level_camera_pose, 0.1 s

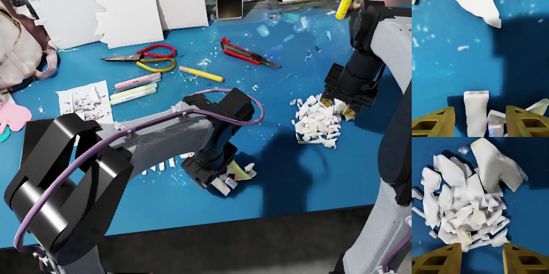R 274 640 384, -1 100 -1, 86 0 -52, 29. L -13 691 251, 1 100 1, 68 -2 74, 37. Camera 719, -3 90 44, 100 3 0
R568660346499600499586500448029 L497673313501600501568498574037

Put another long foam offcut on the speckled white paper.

L496677312499600499568502573037
